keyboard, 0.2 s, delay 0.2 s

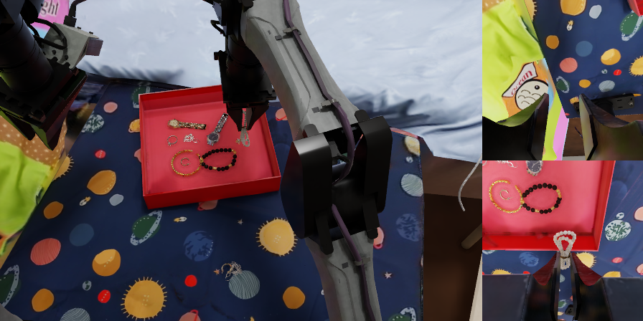R 4 572 459, -7 98 18, 99 5 13, 11. L -286 506 381, 0 99 12, 89 6 -44, 35. Camera 708, 0 83 55, 100 0 0

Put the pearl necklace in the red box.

R> a2 f39 w10 k1 e2 x11
